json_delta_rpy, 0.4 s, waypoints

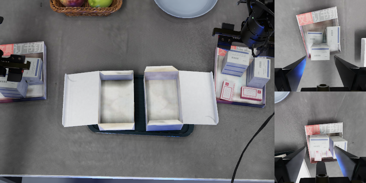R 412 -262 107, 13 -3 -99, -19 -98 1, 67. L 343 308 107, 13 -1 -99, -9 -100 0, 66. Camera 2 -6 858, 37 0 -93, 1 -100 0

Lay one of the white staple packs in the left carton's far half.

{"right": {"position": {"x": 0.1, "y": 0.0, "z": 0.1}, "grip": 0.75}, "left": {"position": {"x": -0.6, "y": 1.1, "z": -34.7}, "rotation": {"roll": -0.3, "pitch": 0.4, "yaw": 0.5}, "grip": 0.75}}
